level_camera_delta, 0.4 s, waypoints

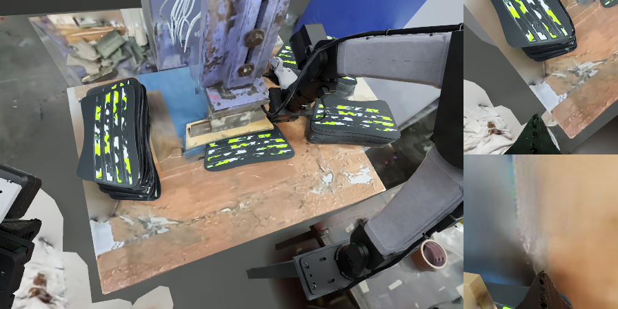R 174 560 356, -30 95 5, 92 28 26, 0. L -188 368 54, 18 83 53, 94 1 -33, 0. Camera 574, 13 90 41, 99 -14 0

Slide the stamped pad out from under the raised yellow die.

R511501479498510493500 L500500500
